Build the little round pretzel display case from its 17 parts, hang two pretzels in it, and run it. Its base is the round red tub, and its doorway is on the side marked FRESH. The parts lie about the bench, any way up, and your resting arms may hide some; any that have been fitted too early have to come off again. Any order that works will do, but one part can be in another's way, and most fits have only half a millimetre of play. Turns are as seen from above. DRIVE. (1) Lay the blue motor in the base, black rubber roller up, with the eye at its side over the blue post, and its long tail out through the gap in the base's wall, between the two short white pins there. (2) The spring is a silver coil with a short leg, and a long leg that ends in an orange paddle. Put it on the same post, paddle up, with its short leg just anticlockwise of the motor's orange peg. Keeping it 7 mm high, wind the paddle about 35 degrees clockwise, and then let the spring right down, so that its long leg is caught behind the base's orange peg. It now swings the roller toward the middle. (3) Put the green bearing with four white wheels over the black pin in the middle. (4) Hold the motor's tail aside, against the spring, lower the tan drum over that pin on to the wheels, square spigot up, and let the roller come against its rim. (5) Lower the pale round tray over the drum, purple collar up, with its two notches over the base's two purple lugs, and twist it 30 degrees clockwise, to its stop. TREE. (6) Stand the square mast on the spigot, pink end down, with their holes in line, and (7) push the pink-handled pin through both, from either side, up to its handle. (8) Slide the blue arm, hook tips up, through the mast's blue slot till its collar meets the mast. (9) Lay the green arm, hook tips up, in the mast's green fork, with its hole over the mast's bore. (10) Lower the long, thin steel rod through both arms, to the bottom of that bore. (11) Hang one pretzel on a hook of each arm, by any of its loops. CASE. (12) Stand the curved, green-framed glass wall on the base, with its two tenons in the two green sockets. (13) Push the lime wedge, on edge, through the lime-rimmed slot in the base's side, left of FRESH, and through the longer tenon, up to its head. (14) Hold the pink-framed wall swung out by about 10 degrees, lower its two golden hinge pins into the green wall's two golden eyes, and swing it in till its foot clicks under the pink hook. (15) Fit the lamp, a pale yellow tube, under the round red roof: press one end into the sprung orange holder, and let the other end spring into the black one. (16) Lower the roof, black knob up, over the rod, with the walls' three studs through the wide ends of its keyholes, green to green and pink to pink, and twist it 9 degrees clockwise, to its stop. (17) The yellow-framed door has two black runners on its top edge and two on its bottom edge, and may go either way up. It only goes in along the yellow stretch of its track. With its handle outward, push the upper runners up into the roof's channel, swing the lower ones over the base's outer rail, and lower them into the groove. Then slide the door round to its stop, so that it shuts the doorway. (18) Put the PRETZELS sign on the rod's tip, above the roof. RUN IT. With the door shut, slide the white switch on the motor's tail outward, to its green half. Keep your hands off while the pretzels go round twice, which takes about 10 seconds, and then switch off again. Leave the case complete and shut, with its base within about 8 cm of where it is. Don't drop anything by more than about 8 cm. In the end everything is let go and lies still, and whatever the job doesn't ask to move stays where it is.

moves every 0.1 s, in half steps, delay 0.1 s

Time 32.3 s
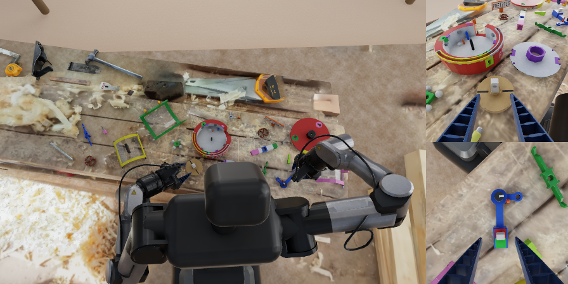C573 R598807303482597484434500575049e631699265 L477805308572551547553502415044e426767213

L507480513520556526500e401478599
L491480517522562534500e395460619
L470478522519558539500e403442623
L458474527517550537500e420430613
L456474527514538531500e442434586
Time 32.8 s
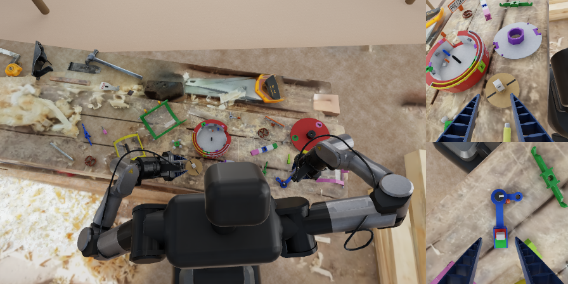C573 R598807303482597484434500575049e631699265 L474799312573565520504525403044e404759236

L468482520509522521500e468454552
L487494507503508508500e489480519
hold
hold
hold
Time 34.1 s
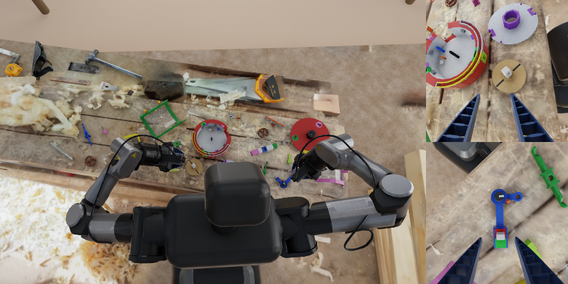C573 R598807303482597484434500575049e631699265 L472800318564576509490520402044e398749255

L501526538480492521500e510472585
L491526543482488525500e512464585
L478522549486484529500e514456581
L466516552488482531500e515452573
L458510555492482529500e515450565
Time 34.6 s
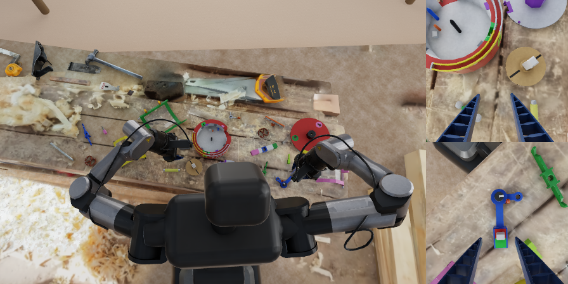C573 R598807303482597484434500575049e631699265 L469807328547588502501502400044e400741274

L454504555496480528500e514452553
L457498547498482526500e513458541
L465494538501486520500e512466531
L476496524501492512500e507478517
L489498511e502490506
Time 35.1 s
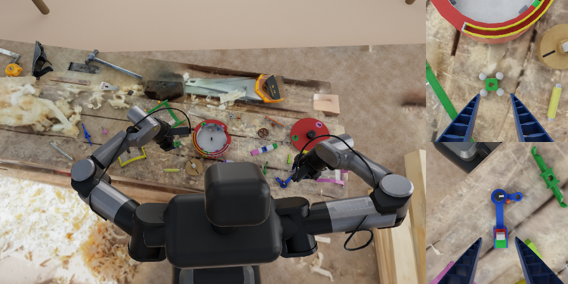C573 R598807303482597484434500575049e631700265 L459808339527596504517500401044e403732286

L498498504
hold
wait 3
R496524500500498502500e501518508
R490570499500496504500e502552522
R486584495e502562526
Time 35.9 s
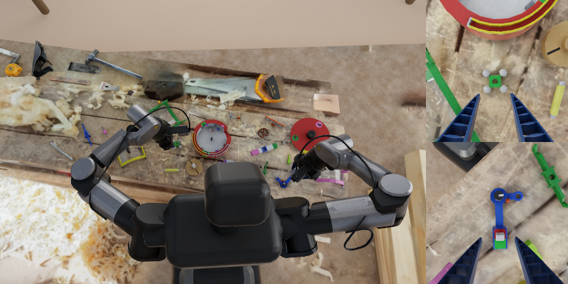C573 R598811304482597484433500574049e631701266 L458807340525597505517500402044e403731286

R490546495e499536516
R496510502
hold
hold
hold
R498500502500500502460
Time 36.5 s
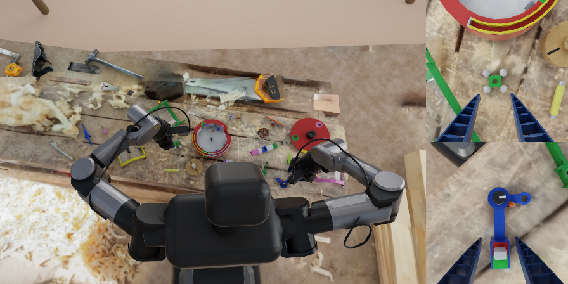C573 R597819303481597483432500574049e632708268 L458807340525597505517500402044e403731286

R498500502498500502460
R500500500500500500465
R500500500500500500475
R500500498500500500475
R500500498498500500475
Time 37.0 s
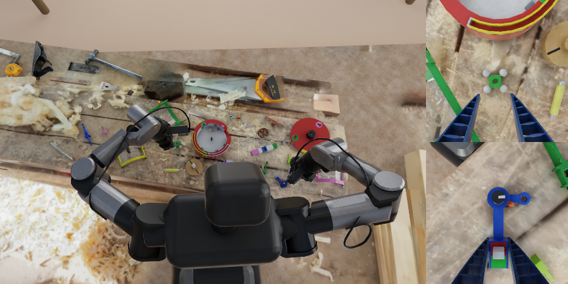C573 R597819303481597483432499574026e632708268 L458807340525597505517500402044e403731286

R500482498
R500464500
R502454504
R500454504
R500472504
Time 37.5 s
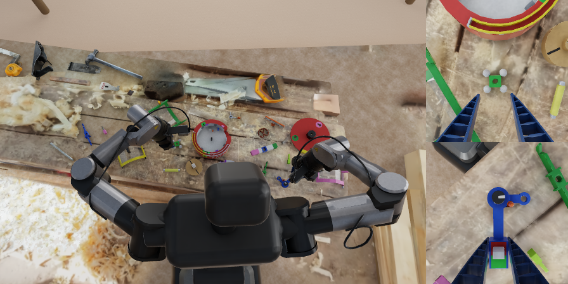C573 R597812302480596482433500574026e631704267 L458807340525597505517500402044e403731286

R500490502
hold
hold
R489500511502502502490e500506504
R463498539502508506490e498524522
R424492577503514510490e493548546
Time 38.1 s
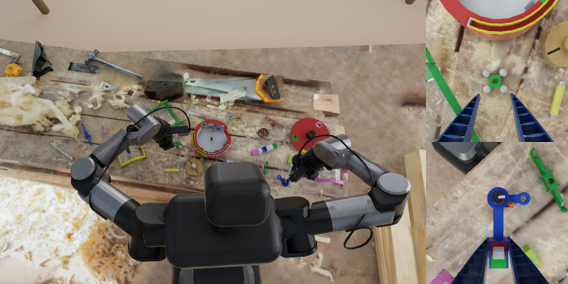C573 R595810304479596483434499575026e631704268 L458807340525597505517500402044e403731286

R388482606503518514490e481562571
R359466620501516516490e465564592
R343450617499514516490e446554604
R338438603499510514490e434536606
R354434580497508510490e429520595
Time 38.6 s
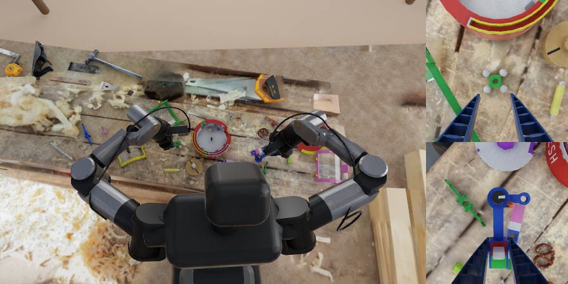C573 R568804327467593486446494584026e625716285 L458807340525597505517500402044e403731286

R382442554498504506490e434506575
R426462531e457500547
R469484512e480498521
R494496504
hold
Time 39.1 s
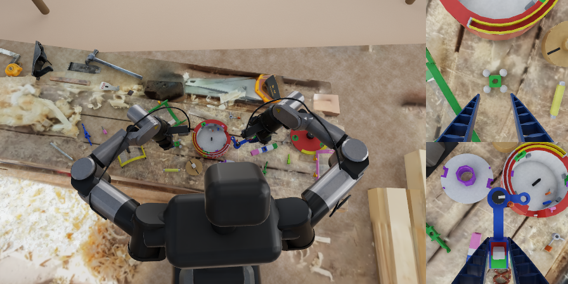C573 R544793339462591485450493586026e612719300 L458807340525597505517500402044e403731286

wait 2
R489508509498504498490e485502513
R462528533494512494490e453508539
R434548557495520486490e415508564
R423554571500522478490e389502570
R433544569506518476490e390494558
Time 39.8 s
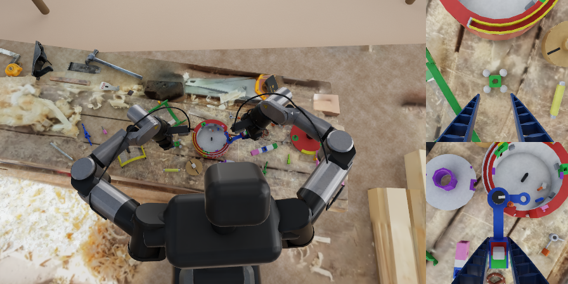C573 R535800347467593486460500592026e602720308 L458807340525597505517500402044e403731286

R456524551507512482490e423490535
R482508525505504492490e467492514
R497502508
hold
hold
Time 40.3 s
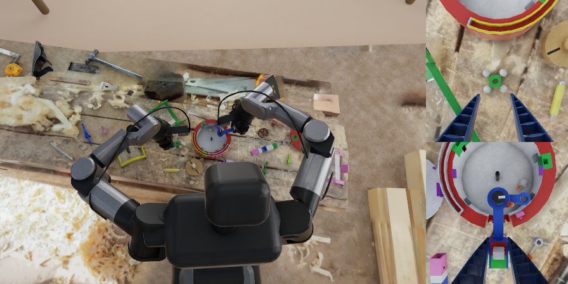C573 R528805355476597491467500594026e588719315 L458807340525597505517500402044e403731286

hold
R502502502
R504504502500498498490
R504510502
R502512502
R504518500
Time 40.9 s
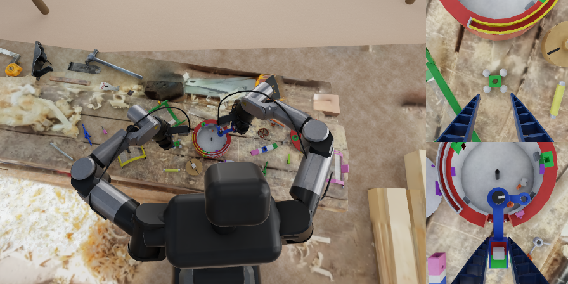C573 R528806355476597491466501594026e587719315 L458807340525597505517500402044e403731286

R502524500
R502528498
R502528500
R502518500
R500516500
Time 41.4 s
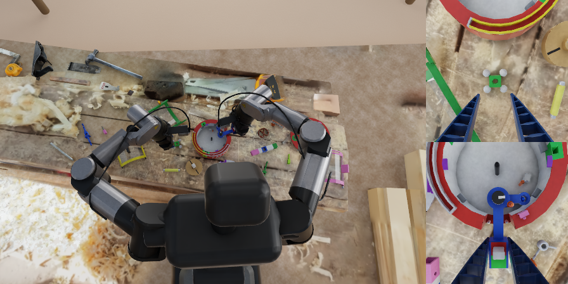C573 R528811355476597491466501594027e586722315 L458807340525597505517500402044e403731286

R500516500
R500518498
R500510498
R500510500
R500512500
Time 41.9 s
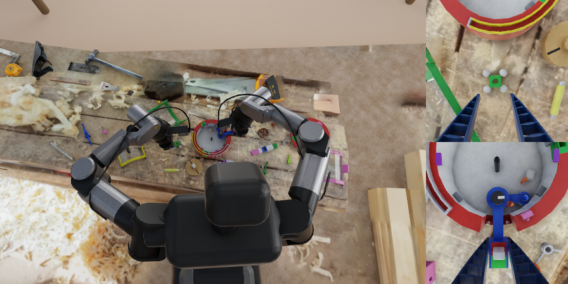C573 R529814355477597491466501594026e585724315 L458807340525597505517500402044e403731286

R500516498
R500516500
R500510500
R500504498
hold
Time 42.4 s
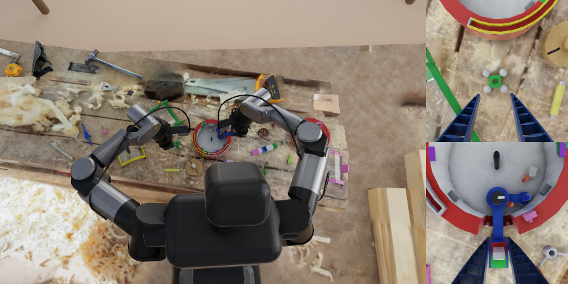C573 R529817355477597491466501594026e585725315 L458807340525597505517500402044e403731286

hold
R500502500500498500517
R500502500500498500517
R500500500500500500514
hold
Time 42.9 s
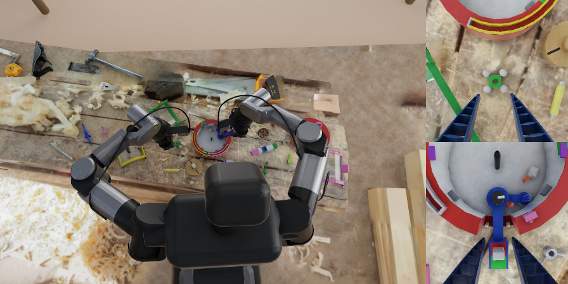C573 R528817355477597491465500594041e585725315 L458807340525597505517500402044e403731286

hold
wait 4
R506476502
R512452505
R511444511504490502500
R509452511508482503500
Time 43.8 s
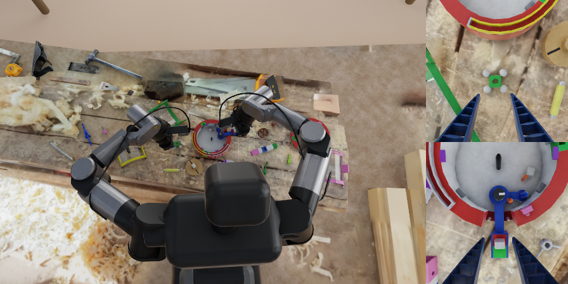C573 R530811356477597491464500593041e587723315 L458807340525597505517500402044e403731286

R507474509510474503484
R505490510510466503484
R505500508510464503491
R503502510510466505500
R503502508512466505500
